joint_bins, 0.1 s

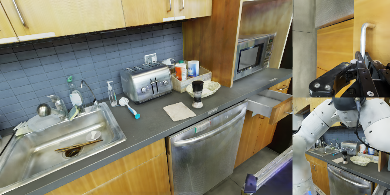R joints -46 49 -33 -117 77 111 -51, 225 -435 -104, 58 33 -74, 79 -2 61, 9. Camera -36 613 435, 83 -37 -42, -46 -88 -14

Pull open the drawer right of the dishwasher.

128 128 127 128 126 128 128 0
